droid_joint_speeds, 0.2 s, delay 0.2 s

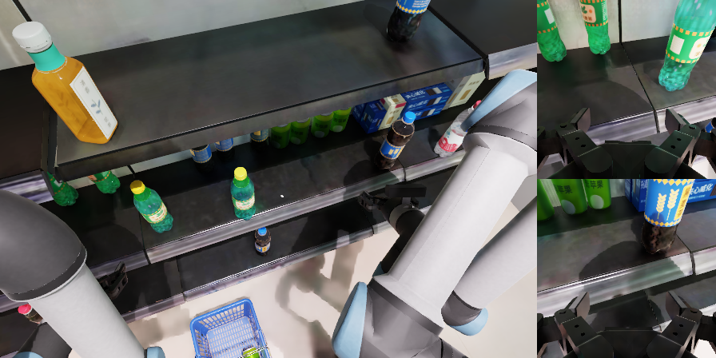R joints -237 -24 143 -252 -61 -28, 440 -464 494, 73 -24 -64, -31 -95 0, 85. L joints -183 -27 142 -259 -101 8, 474 310 531, 79 -24 -57, -29 -96 0, 85. Camera 145 2 1279, 49 -18 -85, -34 -94 1

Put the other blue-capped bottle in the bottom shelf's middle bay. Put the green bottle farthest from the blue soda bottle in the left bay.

[0.06, -0.41, -0.13, 0.21, -0.10, 0.30, 0.00, -0.37, -0.30, -0.03, 0.17, 0.18, -0.14, 0.00]
